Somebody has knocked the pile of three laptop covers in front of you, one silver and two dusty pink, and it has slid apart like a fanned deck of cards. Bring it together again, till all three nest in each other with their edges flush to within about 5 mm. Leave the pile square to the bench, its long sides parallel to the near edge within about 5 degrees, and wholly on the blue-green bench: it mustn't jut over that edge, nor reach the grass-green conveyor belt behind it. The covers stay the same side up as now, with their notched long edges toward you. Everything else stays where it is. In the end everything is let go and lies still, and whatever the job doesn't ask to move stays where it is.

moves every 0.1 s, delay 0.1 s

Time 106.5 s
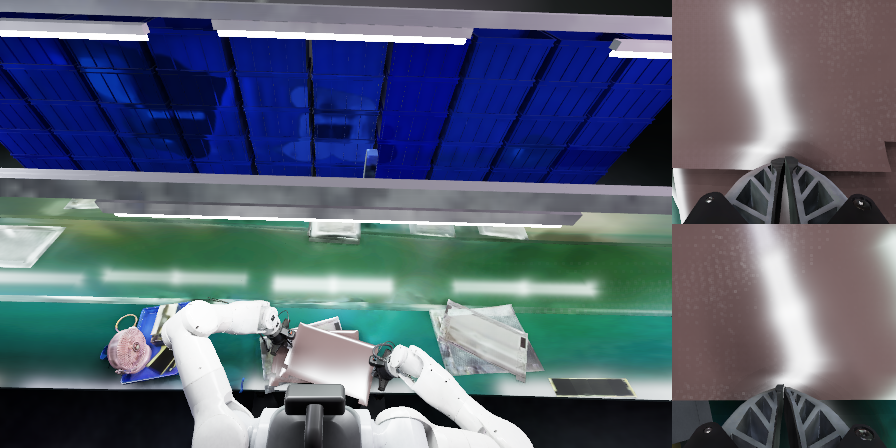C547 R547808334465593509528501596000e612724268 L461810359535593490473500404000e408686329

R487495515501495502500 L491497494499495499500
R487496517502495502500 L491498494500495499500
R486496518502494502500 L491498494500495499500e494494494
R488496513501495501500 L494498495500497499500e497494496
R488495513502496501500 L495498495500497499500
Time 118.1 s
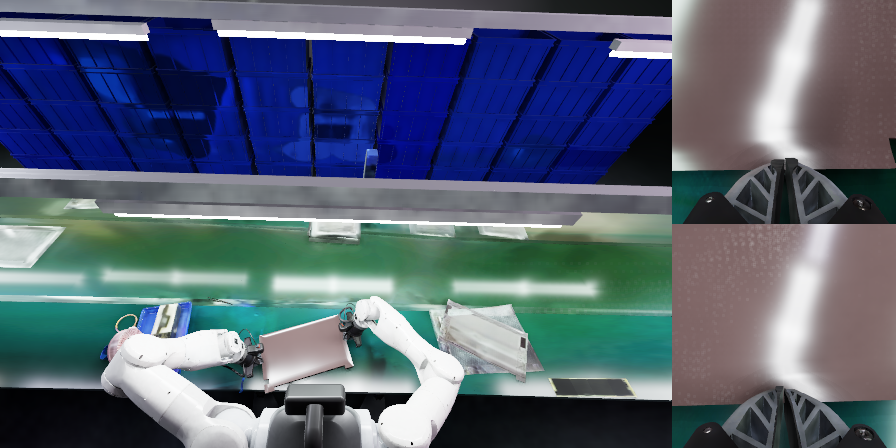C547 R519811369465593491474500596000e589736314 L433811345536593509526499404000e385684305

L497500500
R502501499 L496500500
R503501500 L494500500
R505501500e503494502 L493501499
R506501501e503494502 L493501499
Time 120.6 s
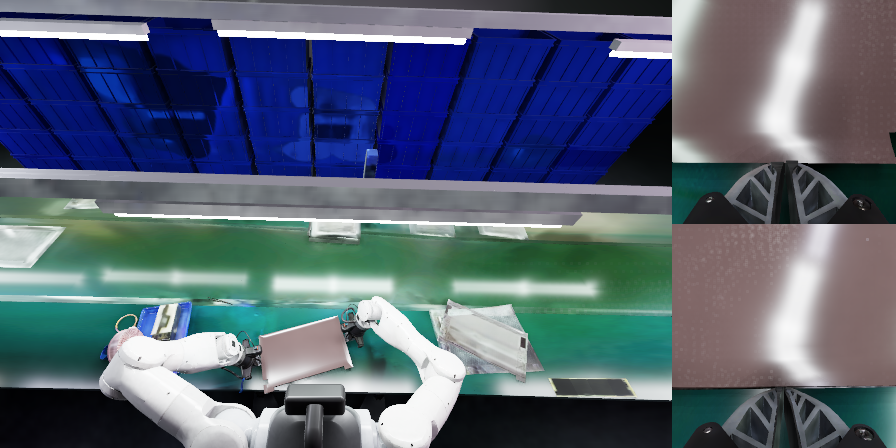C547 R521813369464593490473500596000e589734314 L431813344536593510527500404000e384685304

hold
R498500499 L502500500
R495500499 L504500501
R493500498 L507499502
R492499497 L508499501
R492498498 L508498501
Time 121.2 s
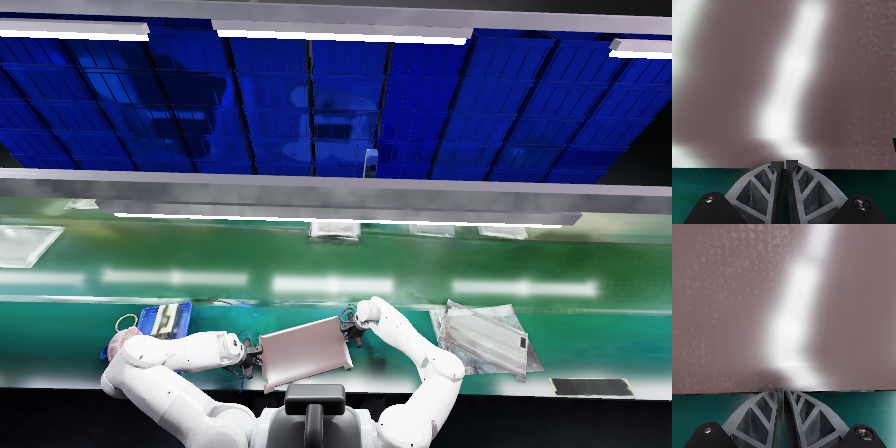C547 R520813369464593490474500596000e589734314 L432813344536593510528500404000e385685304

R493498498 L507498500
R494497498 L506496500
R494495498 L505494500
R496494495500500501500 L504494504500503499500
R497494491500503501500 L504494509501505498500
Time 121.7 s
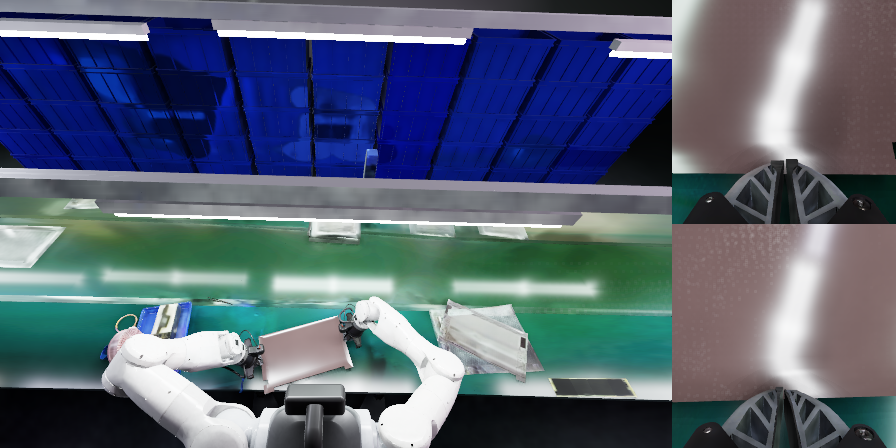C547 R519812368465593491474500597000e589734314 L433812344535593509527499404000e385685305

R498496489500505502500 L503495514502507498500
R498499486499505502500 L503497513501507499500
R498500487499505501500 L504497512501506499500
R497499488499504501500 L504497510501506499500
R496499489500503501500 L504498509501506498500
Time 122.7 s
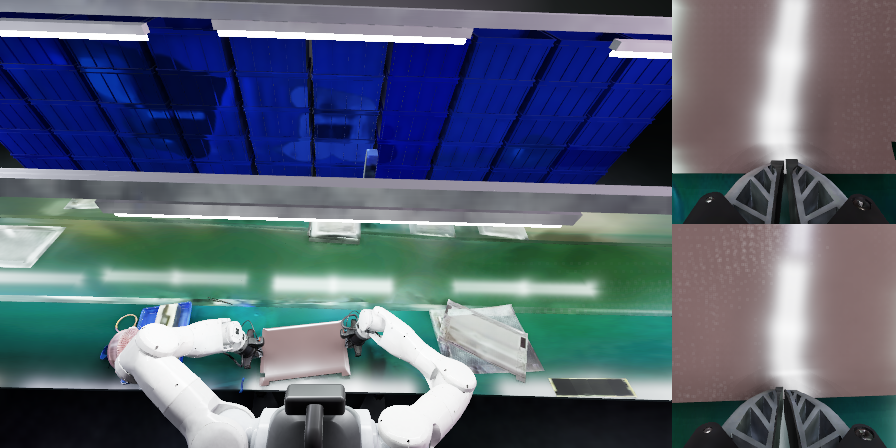C547 R521812361464593497491500600000e596734307 L431812352536593503511499401000e390684312

R495498493500502501500 L505497506501504499500
R495498493 L505497506501503499500
R496499493500501501500 L505498505500503498500
R495498494500502501500 L505498505500503498500
R495498494 L505498505501503499500
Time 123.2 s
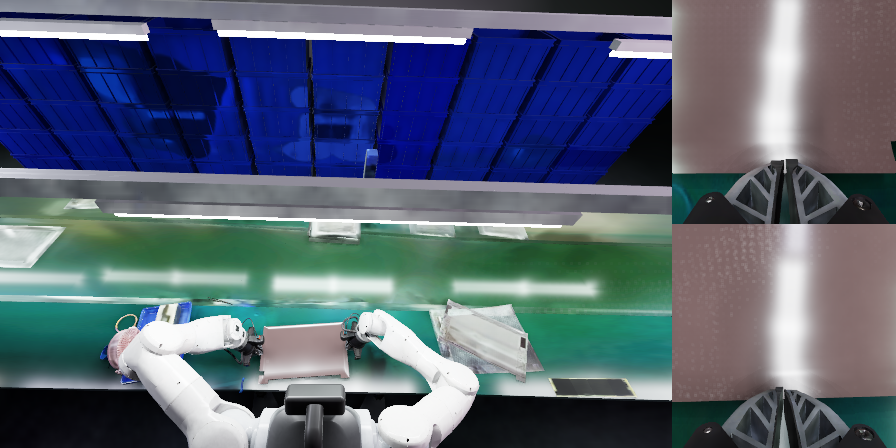C547 R521812359464593498495500600000e597734305 L431812354536593502506499400000e391685313

R495498495500501502500 L506497504
R496498495 L506497504500503498500
R496498494499501501500 L506497505500503498500
R495498494 L505498505501503499500
R495498495500501502500 L505498504501503499500
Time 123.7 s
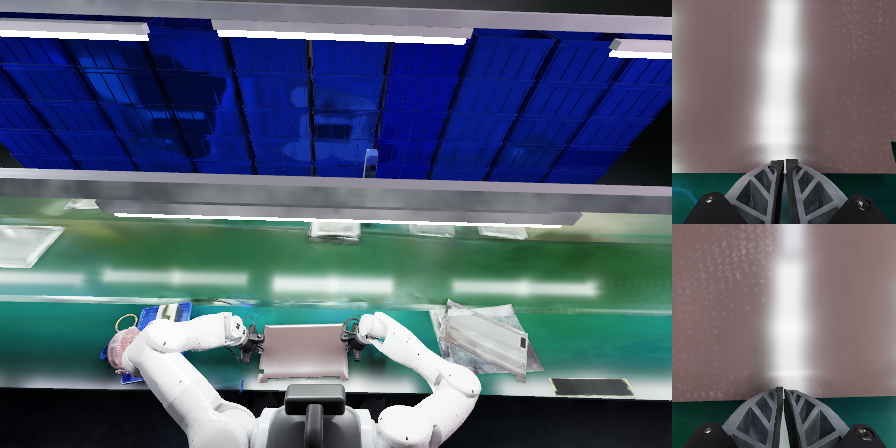C547 R521812358464593499499500600000e598734304 L431812355536593500503499400000e392685315

R495498495 L506497504501503498500
R496499494500501501500 L506497505500503498500
R495498496 L505497504
R495499497 L505498502e498502498
R495499497 L505498500
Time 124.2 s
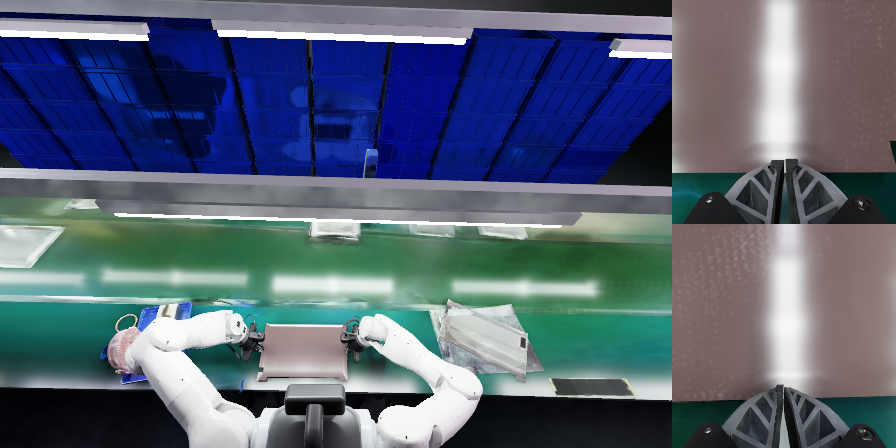C547 R521811357464593501501500600000e598734302 L431812357536593499500499400000e393685316

R495499497 L506498501
R495499497 L505498501
R496499498 L506498500
R496499498 L506498500
R496499498 L505498500
R497499498 L505498500
R497499498 L505498500
R497499498 L505498500
R496499498 L505498500
R496499498 L505498500
R497499498 L505498500
R497499498 L505498500
R497499499 L506498499501500499500
R498499501500498501500 L507498497501499499500
R498499501 L507498497
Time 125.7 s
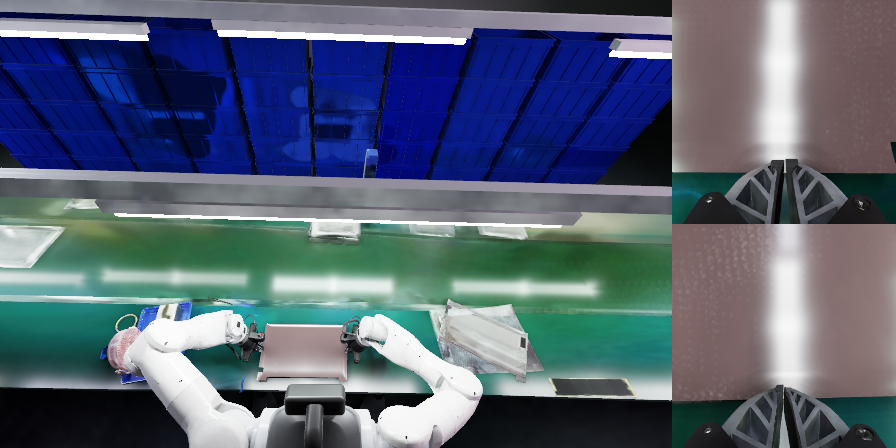C547 R521811356463593500501500600000e599734302 L431812357535593500500500400000e392686315

R498499501 L507498497
R497499500 L506498499
R499500500 L504498499
R500500500 L503498499
R501500500 L502498499
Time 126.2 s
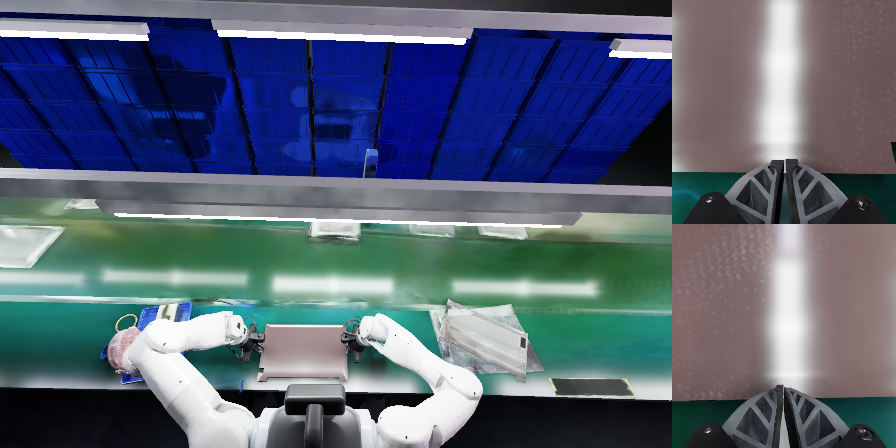C547 R521811357463593500500500600000e599734302 L431812356536593501501500400000e392685315

R502500500 L501499499
R503500500 L500499500
R504500500 L498499500
R504500500 L497500500
R505500500 L495500501
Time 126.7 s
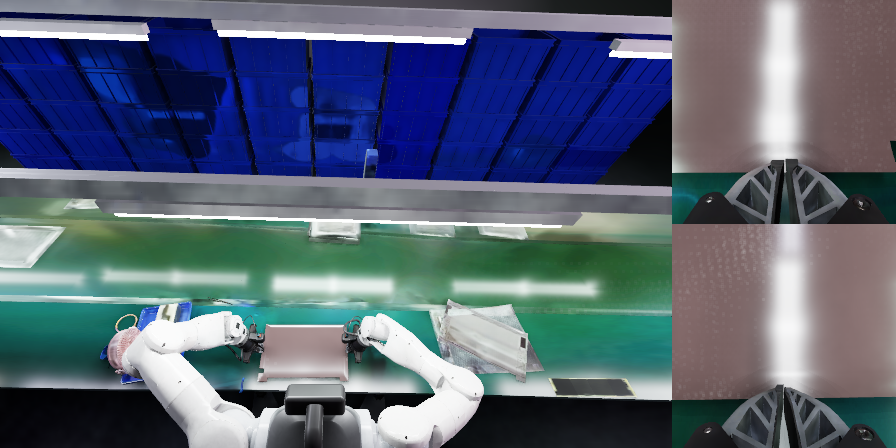C547 R522811357462593500499500600000e599734302 L432811356537593500500500400000e392686314

R506501500 L495500501
R508502501 L494500500
R508502501 L493500500
R507502501 L493501500
R506502500 L494501500
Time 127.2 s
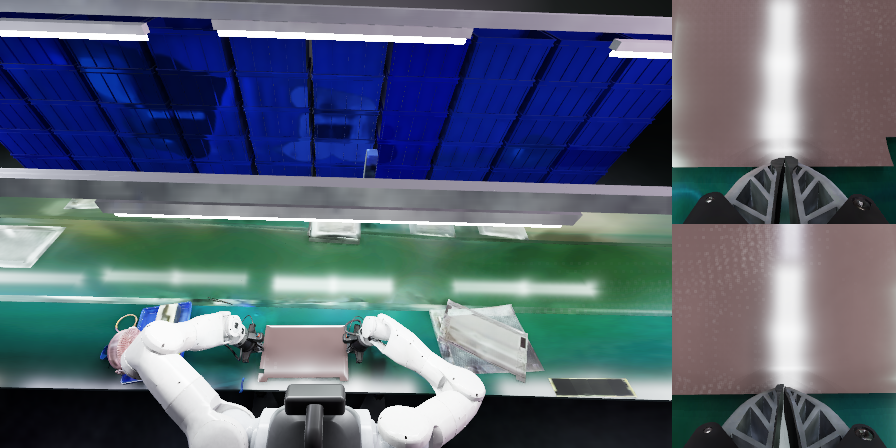C547 R522811356462592500499500600000e600733301 L431811356538593500500500400000e391686314

R505502500 L495501499
R504502501 L496501499
R504501501 L496501500
R504501501 L496501500
R503501501 L497501500
R502501501 L498501499
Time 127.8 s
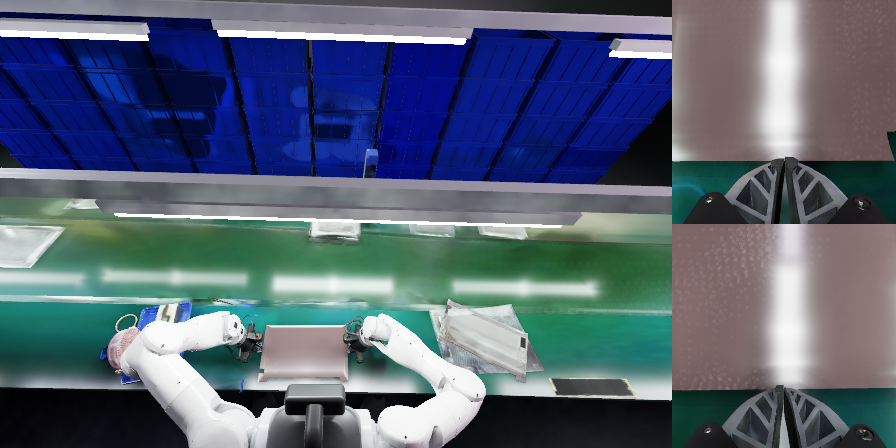C547 R523811356462592500499500600000e600733301 L430811356537593500500500400000e391685314

hold
hold
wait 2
R504495500 L497495500
R507490500 L494490500
R507489501 L494490501
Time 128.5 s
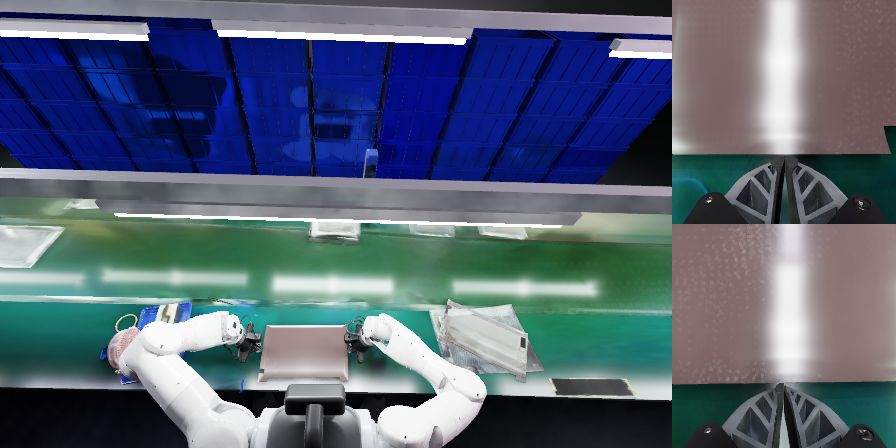C547 R525811356463593499499500600000e600733301 L429810356537593500500500400000e391685313

R506489501500500500540 L495490500500500500540
R506487501500500500540 L494488499500500499540
R506485502501500500530 L494487500500500499530
R506486501501500500510 L495488501500500500511
R506486501500500500540 L496487500500500500540
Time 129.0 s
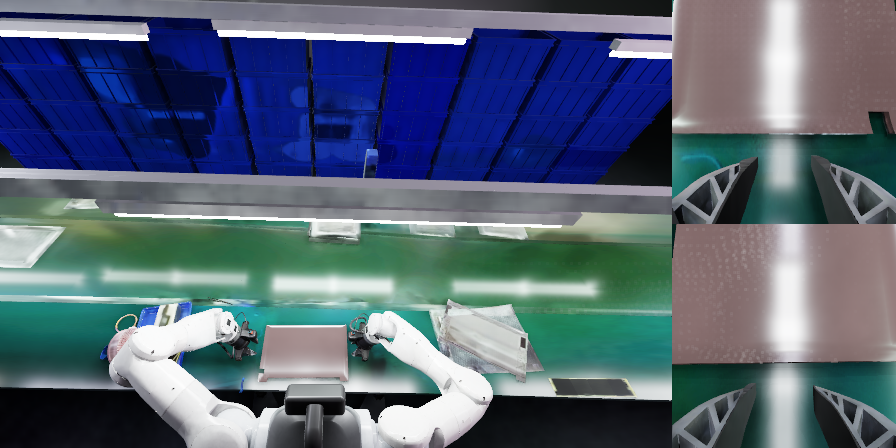C547 R528805356463593500499500600040e603729299 L425805356537593500501500400039e389682309

R506485501500500500540 L495486500500500500540
R506485502501500500526 L494486500500500500527
R506485501501500500507 L494486500500500500508
R504490501 L497492500
R503490501 L497491500e495499491
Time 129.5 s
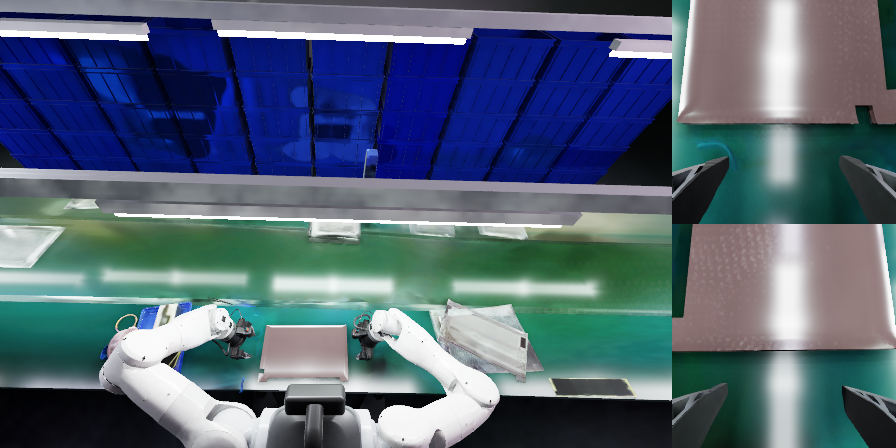C547 R531799357463593500499500600079e605726298 L422798356537593500501500400079e387678305

R503487500 L496488499e494498489
R505484501 L497485501
R504489501 L498490501
R501495501 L499496500
R499498500
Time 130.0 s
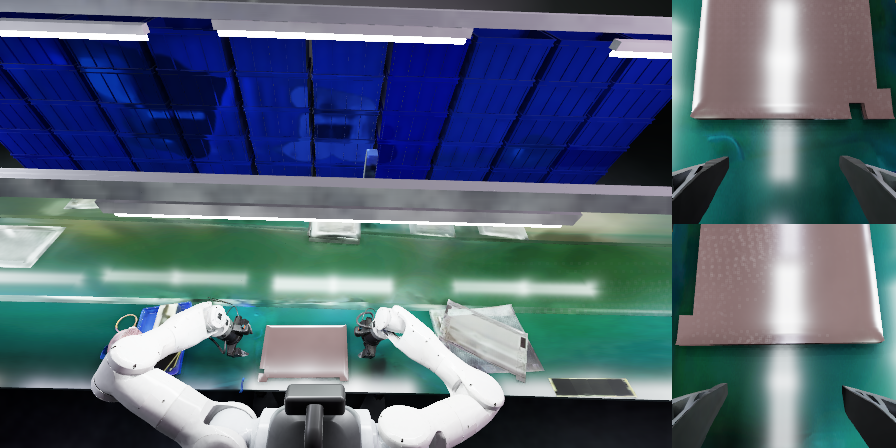C547 R533794357463593500499500600079e606724297 L421793356537593500501500400079e385677301

R499498500
R499498500
hold
hold
hold
hold
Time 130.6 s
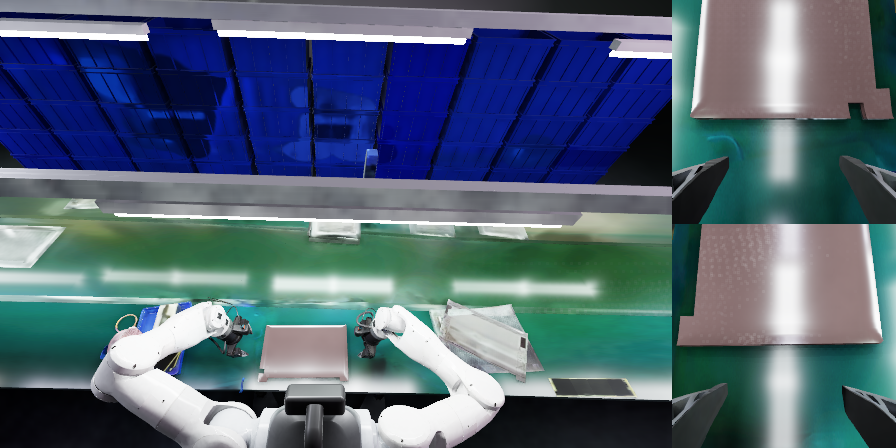C547 R533793357463593500499500600079e606724297 L421793356537593500501500400079e385677301

hold
hold
hold
hold
hold
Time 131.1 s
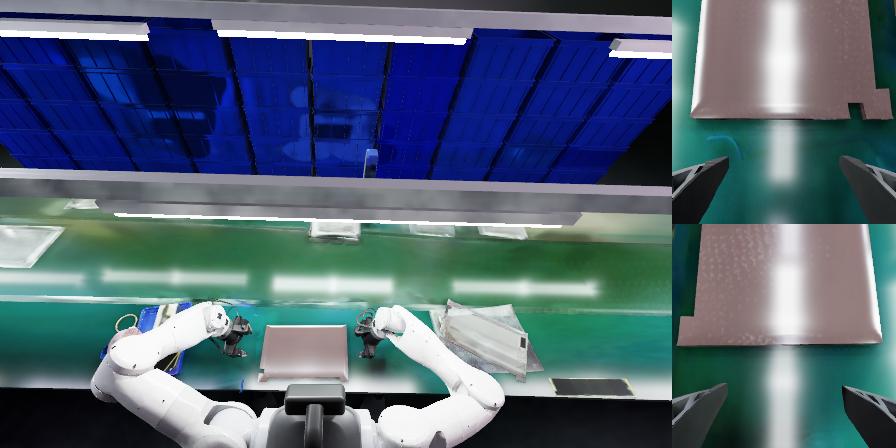C547 R533793357463593500499500600079e606724297 L421793356537593500501500400079e385677301

hold
hold
hold
hold
hold
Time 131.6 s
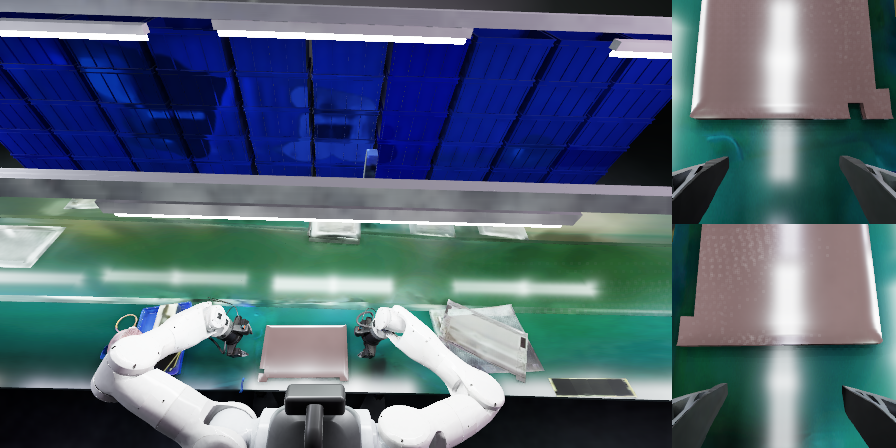C547 R533793357463593500499500600079e606724297 L421793356537593500501500400079e385677301

done
